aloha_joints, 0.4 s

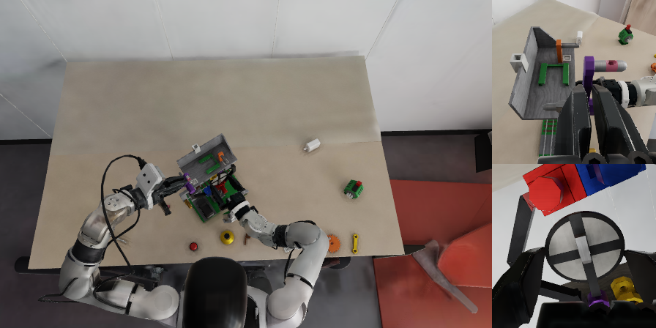R joints -78 -40 108 -7 -81 49 20, 357 40 139, 79 61 -3, -55 73 40, 63. L joints -94 97 -50 -11 -100 51 -29, 295 119 316, 55 -73 -40, -79 -61 3, 6. Camera 26 -43 1092, 38 1 -92, 4 -100 1
[-1.648, 1.701, -0.869, -0.190, -1.751, 0.894, -0.505, 0.07, -1.355, -0.700, 1.883, -0.114, -1.422, 0.847, 0.357, 0.78]

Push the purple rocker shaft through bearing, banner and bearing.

[-1.648, 1.701, -0.869, -0.189, -1.751, 0.894, -0.505, 0.00, -1.360, -0.686, 1.885, -0.118, -1.432, 0.852, 0.379, 0.28]
